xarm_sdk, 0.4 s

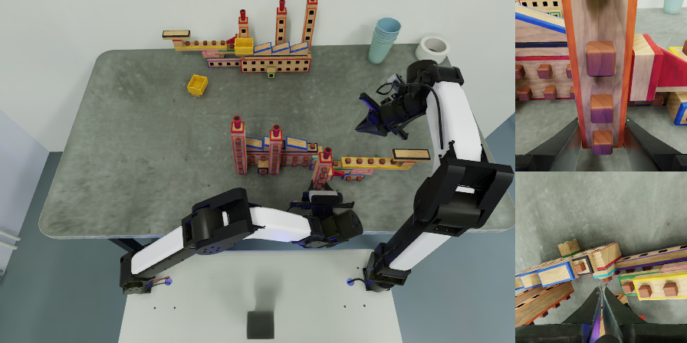R 349 -268 181, 21 51 -83, -35 -76 -55, 0. L 257 -174 44, 96 -3 -28, -4 -100 -1, 32. Camera -125 -9 823, 48 1 -88, -1 -100 -1
right.set_servo_cartesian([349.5, -267.7, 181.3, -146.4, 1.0, -24.1])
right.set_gripper_position(0)
left.set_servo_cartesian([257.0, -173.7, 44.4, -178.4, -73.7, -3.7])
left.set_gripper_position(304)

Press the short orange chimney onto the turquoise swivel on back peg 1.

right.set_servo_cartesian([364.8, -237.9, 165.9, -144.0, 0.6, -5.3])
left.set_servo_cartesian([260.3, -174.8, 48.8, -179.9, -75.3, -1.7])
left.set_gripper_position(0)
